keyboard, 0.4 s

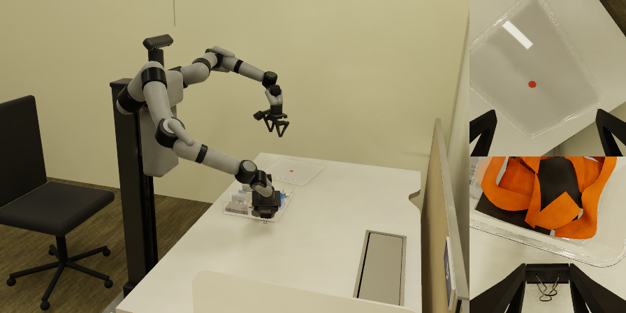R 115 796 1579, 3 89 46, 100 -1 -4, 39. L 191 654 2123, 0 100 0, -42 0 91, 89. Camera 850, 0 34 94, 100 0 0

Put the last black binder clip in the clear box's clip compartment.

R> d1 r39 x7
